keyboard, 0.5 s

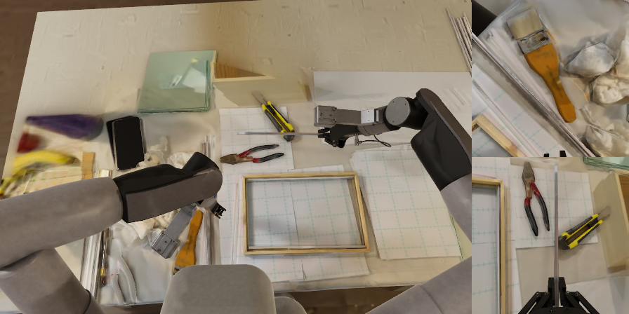R 213 915 511, -51 82 27, 7 -28 96, 5. L -77 949 320, 3 99 13, -82 -5 57, 14. Camera 1038, -1 90 44, 100 1 0

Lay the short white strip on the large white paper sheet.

R> d54 f15 w22 k2 e13 j4 x5 L> a5 f9 s19 k5 q8 l1 x1
